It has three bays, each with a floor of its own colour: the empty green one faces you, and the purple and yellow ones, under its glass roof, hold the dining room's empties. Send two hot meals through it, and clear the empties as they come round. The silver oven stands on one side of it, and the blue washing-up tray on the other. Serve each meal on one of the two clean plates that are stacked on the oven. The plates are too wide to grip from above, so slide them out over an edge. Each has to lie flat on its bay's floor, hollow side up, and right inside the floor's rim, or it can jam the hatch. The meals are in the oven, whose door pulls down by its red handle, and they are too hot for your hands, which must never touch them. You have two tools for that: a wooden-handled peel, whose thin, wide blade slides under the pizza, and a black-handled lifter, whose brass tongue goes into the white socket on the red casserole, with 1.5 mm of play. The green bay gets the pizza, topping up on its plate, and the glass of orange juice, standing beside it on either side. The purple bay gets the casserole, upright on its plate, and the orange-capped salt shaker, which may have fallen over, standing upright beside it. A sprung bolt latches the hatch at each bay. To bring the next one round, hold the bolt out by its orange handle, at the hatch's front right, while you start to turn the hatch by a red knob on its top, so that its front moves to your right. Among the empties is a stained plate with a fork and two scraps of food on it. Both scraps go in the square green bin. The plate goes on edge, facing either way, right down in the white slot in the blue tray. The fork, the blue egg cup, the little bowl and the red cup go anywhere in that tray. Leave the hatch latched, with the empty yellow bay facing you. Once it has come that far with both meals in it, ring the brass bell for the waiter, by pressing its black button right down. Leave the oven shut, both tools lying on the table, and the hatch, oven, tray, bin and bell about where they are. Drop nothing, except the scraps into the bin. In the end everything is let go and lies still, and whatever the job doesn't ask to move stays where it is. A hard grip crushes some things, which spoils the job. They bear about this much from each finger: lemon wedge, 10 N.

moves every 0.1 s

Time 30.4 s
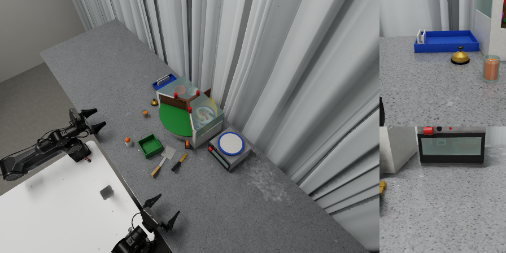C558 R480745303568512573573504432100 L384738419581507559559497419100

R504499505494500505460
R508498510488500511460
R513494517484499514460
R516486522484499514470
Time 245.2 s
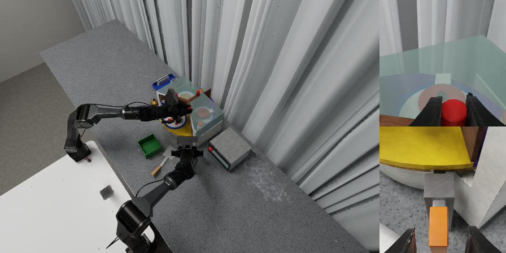C558 R502741371503565576600499497033 L503711410591531527530497405018

L505499503
L504499502
L503499501
L503499500
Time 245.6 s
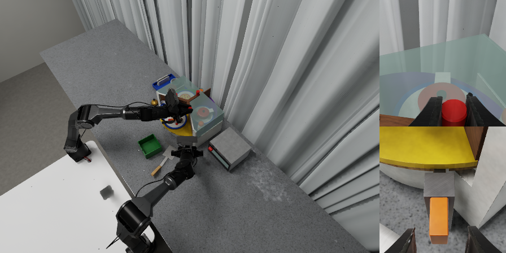C558 R502741371503565576600499496033 L503711410590532528531497405018

L503498500
L503499500
L503499500
L503499500
L503498499
L503499499
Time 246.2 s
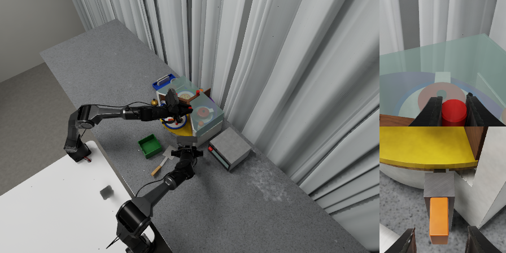C558 R502741371503565576600499496033 L503711410590532528531497405018

L503499499
L503499499
L503498499
L503499499
L501497499501501499523
L500495498501501499523
L500495498501501499518
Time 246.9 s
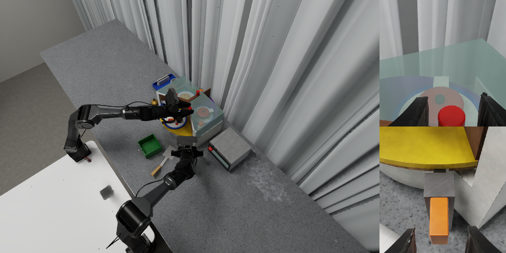C558 R502741371503565576600499496033 L504710410591531528530496405038

hold
L499502501
L499502501
L499502500
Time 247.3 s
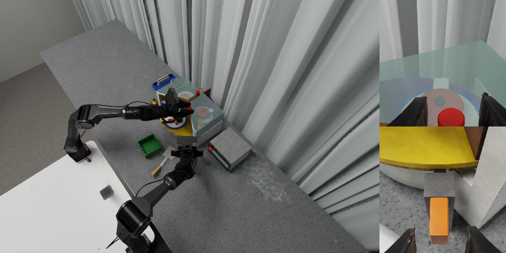C558 R502741371503565576600499496033 L504709410591530528530497405039

L499502500
L499502500
L499502500
hold
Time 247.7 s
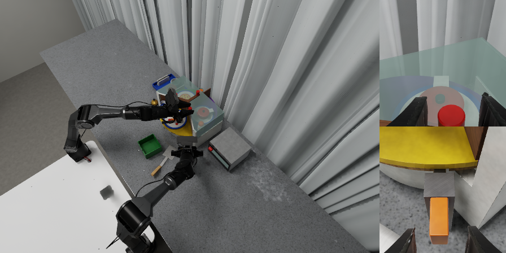C558 R502741371503565576600499496033 L504710410591531528530497405039

hold
L499498500
hold
hold
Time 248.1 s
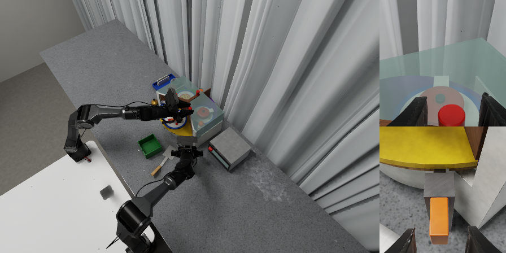C558 R502741371503565576600499496033 L503710410591531528530497405039

hold
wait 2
R501490487499502500500 L492492498
R501480475499504500500 L483485495
R500475469499507500500 L472484494500501502500
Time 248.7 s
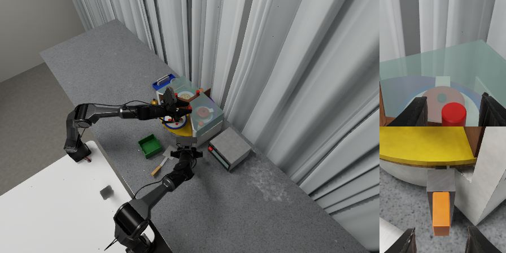C558 R501738368505565575600499494033 L500707410591531528530497405039

R501475467498510500500 L466488494499501505500
R502481471498512500500 L461502495499502509500
R503485473498512500500 L460514496498503512500
R504489478498511499500 L465519498498503511500
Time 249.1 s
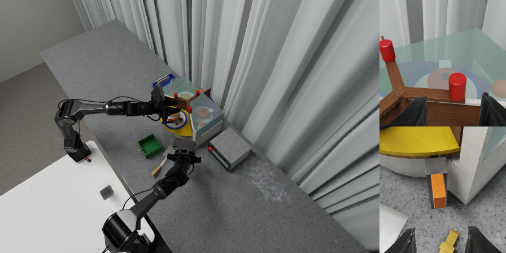C558 R500731359513566574599499484033 L487704407590537524527498404039

R506484474500513498517 L466521499498503511520
R507478469501517497517 L466522501498503510520
R508475468502518496508 L467521501498503510510
R509472467504520495500 L466522501497503509500
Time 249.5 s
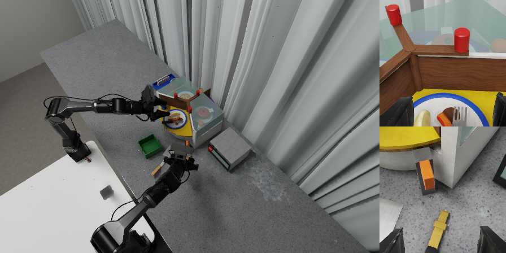C558 R498724349525566571595498469049 L474707407587545521524499403058

R509473467505519495500 L465523500497503509500
R509475470506518495500 L468523501497503508500
R507479475505515495500 L473520500497502507500
R505484480504512496500 L479517500497502505500
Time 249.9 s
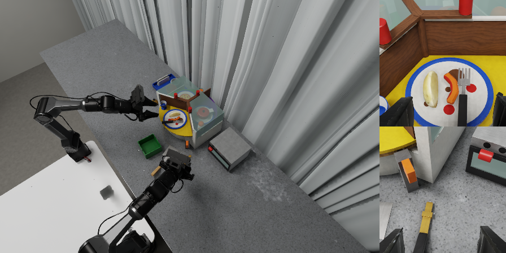C558 R496717339537562569588499453049 L462709407585550518521499402058

R505487484503509497500 L484515500497501505500
R505490488502507497500 L489515500498501504500
R506493490501506497500 L492516500498501504500
R508495492501505497500 L495516500498501504500
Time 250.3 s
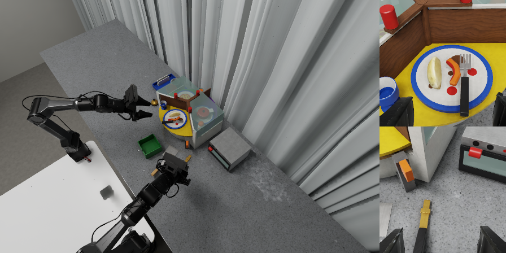C558 R494714334541560569585501448049 L456709407585551517520499402058

R508496493501505497500 L498516500497501504500
R509496494501505497500 L499516500497501504500
R509496495501505497500 L499517501497500505500
R510495495500505496500 L499517501497500505500
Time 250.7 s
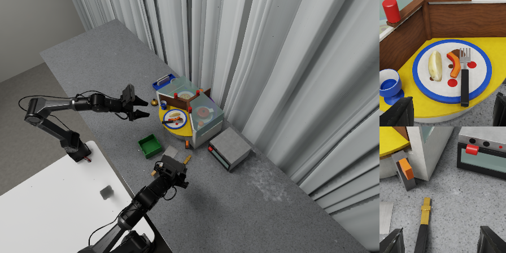C558 R492713332542559569584503446049 L452709407584551516519499402058

R511496497500504496500 L501517500497500504500
R512498499500503496500 L504517500497500504500
R513498501499503496500 L507517500497500504500
R513499502499502496500 L508516500497500503500
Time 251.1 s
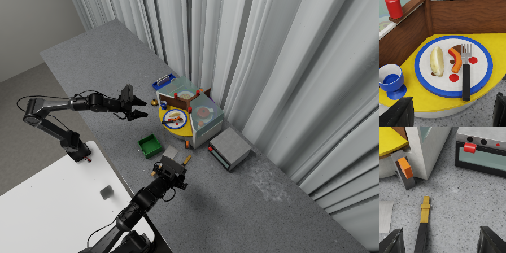C558 R492713331543559568583503445049 L451709407584552516519499402058

R513498502499502496500 L509516500497500503500
R513498502500502496500 L509516500497500503500
R512497503500502496500 L508514500498500503500
R510497503500502497500 L507511501
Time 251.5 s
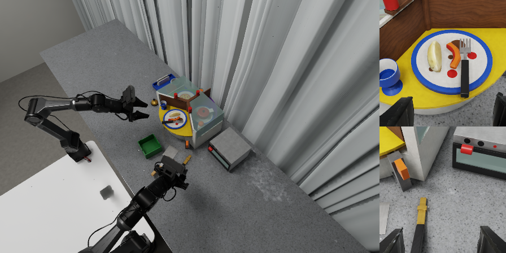C558 R493713331545559567583501444049 L452712407583554515519497402058

R507498502 L505506501
R503498501 L503501500
R501497501
R500498501
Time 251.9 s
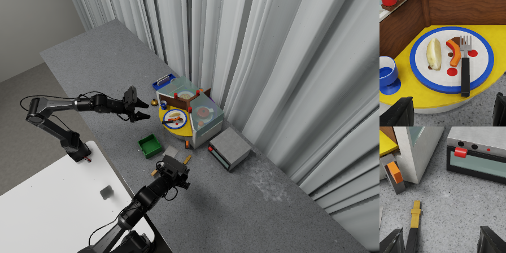C558 R495712331546558567582500443049 L453713407582555515519497402058

hold
hold
hold
hold
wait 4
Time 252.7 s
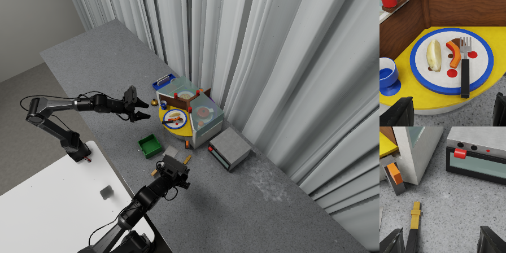C558 R495712331546558567582500443049 L453713407582555515519497402058

L509508498499502504467
L516514497499504507467
L518518496499505509480
L515519496500505509500
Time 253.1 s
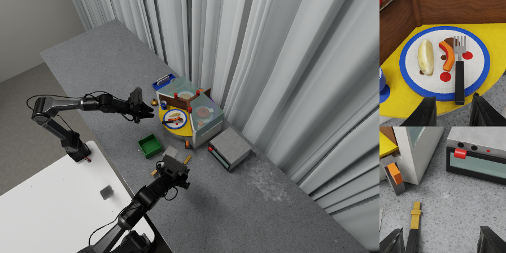C558 R495712331546558567582500443049 L459716406580559511516497401026

L511516497500504508500
L508512497500503506500
L506510498500503505500
L505508498500502504500
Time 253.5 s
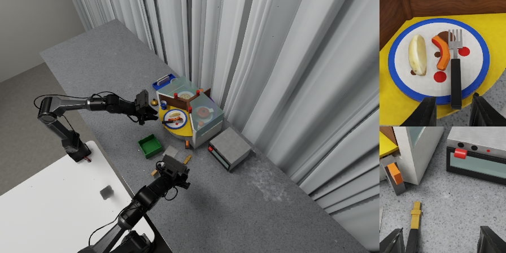C558 R495712331546558567582500443049 L463721406577563509514497401026

L504507497500502504500
L503506497500502504500
L503506497500503504500
L501504498500502503500
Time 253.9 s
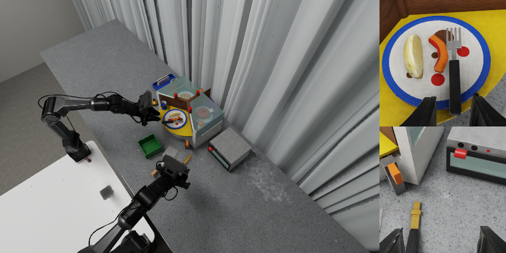C558 R495712331546558567582500443049 L465723406575566508512498401026

L499503498500502502500
L497501498
L496500498
L496499498
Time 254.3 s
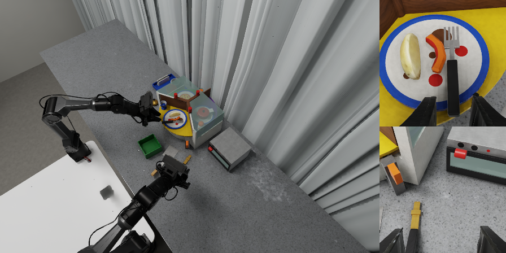C558 R495712331546558567582500443049 L465723405575566507511498401026

L496499498
L496499498
L497499499
L498498499
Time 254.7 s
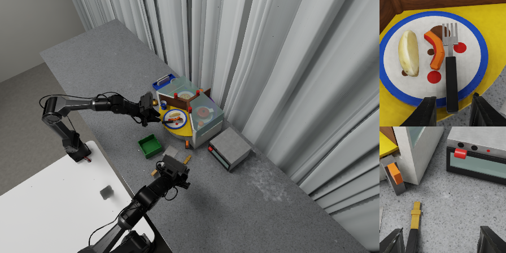C558 R495712331546558567582500443049 L465724405574567506511498401026

L498498499
L498498500
hold
hold
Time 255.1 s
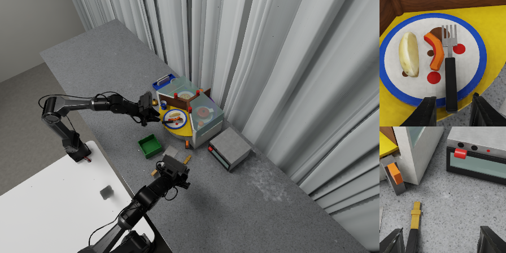C558 R495712331546558567582500443049 L465723405574566506511498401026

hold
hold
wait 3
L507508501
L513515501
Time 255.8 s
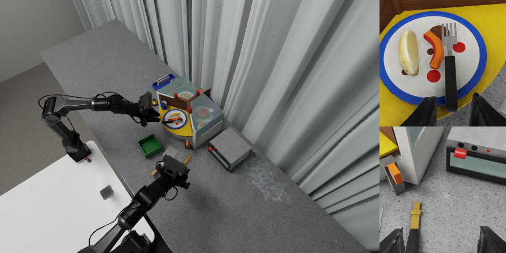C558 R495712331546558567582500443049 L465724405574567506511498401026

L514516501
L515519501
L514517501
L513515501
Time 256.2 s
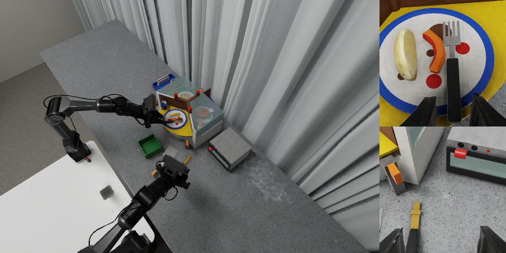C558 R495712331546558567582500443049 L468729406574567507511498401026

L512512501
L510510500
L510509500
L508506500
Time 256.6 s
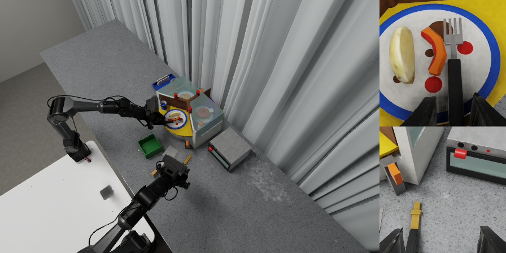C558 R495712331546558567582500443049 L470732406574567507511498401026

L508507500
L508507500
L507505500
L505504500
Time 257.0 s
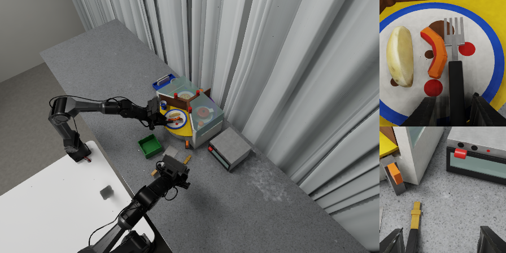C558 R495712331546558567582500443049 L472734406574567507511498401026

L504502499
L503501499
L503501499500501499482
L503501500500501500482
